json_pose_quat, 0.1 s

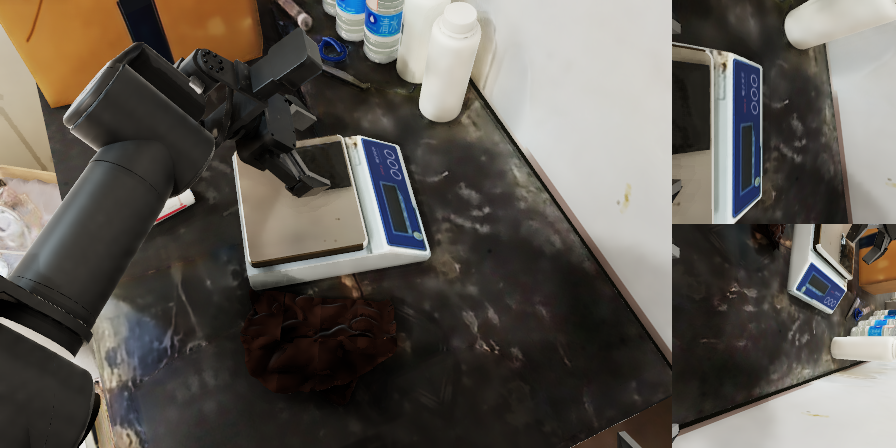R 260 -330 134, 79 21 -57, 26 -97 1, 107. L 617 -20 103, 6 -66 -74, -100 -10 0, 97. Camera 154 0 742, 49 -4 -87, -9 -100 0
{"right": {"position": [0.260, -0.330, 0.134], "rotation": [0.057, -0.878, -0.119, -0.459], "gripper": 0.107}, "left": {"position": [0.617, -0.020, 0.103], "rotation": [0.240, 0.691, -0.628, 0.264], "gripper": 0.097}}

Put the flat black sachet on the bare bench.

{"left": {"position": [0.616, -0.021, 0.093], "rotation": [0.243, 0.692, -0.627, 0.263]}}
